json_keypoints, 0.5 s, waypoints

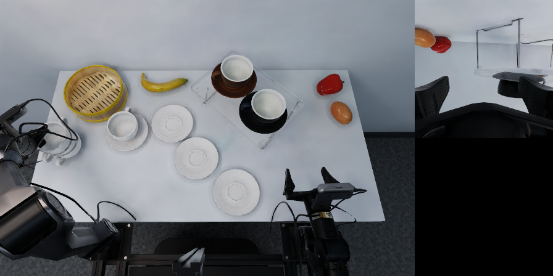R 180 -291 144, 95 2 -31, -4 100 -4, 99. L 258 527 153, 25 30 -92, -73 68 2, 35. Camera -6 -1 881, 37 0 -93, 0 -100 0
{"right": {"points": [65.6, -294.2, 181.4, 181.8, -351.0, 146.1, 177.4, -231.7, 141.7]}, "left": {"points": [227.7, 490.7, 263.6, 237.9, 545.4, 153.8, 278.1, 507.8, 152.6]}}

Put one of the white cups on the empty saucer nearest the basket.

{"right": {"points": [65.6, -294.4, 181.6, 181.8, -351.4, 146.5, 177.4, -231.8, 141.8]}, "left": {"points": [235.6, 498.3, 236.8, 247.8, 551.7, 126.6, 287.7, 514.4, 126.5]}}
